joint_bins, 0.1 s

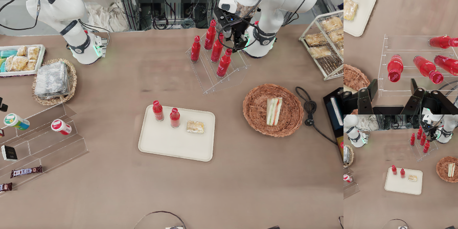R joints -22 -42 -24 -152 -17 110 38, 220 -252 299, 0 0 -100, -96 -29 0, 62. Camera 806 -494 950, -37 -3 -93, 0 100 -4

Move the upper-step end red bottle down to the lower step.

127 130 127 124 127 134 128 188
